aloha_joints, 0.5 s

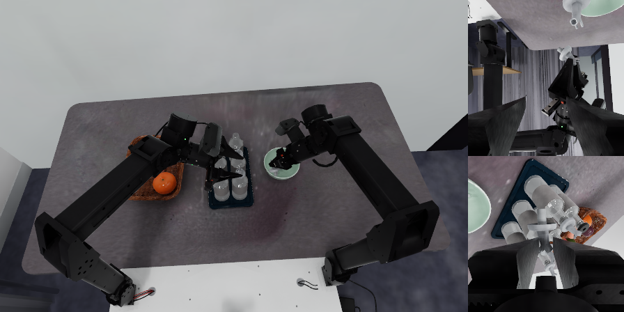R joints 10 84 76 -63 -34 -14, 293 -159 214, 12 62 -77, -54 70 48, 16. L joints -35 94 85 -34 52 41, 256 -48 282, -13 -90 -42, 99 -16 4, 50. Camera -93 -15 920, 51 -3 -86, -9 -100 -1
[-0.606, 1.648, 1.477, -0.595, 0.915, 0.717, 0.57, 0.177, 1.468, 1.334, -1.102, -0.587, -0.241, 0.19]

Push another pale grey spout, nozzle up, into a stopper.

[-0.606, 1.648, 1.477, -0.595, 0.915, 0.717, 0.57, 0.199, 1.425, 1.339, -1.114, -0.756, -0.618, 0.00]
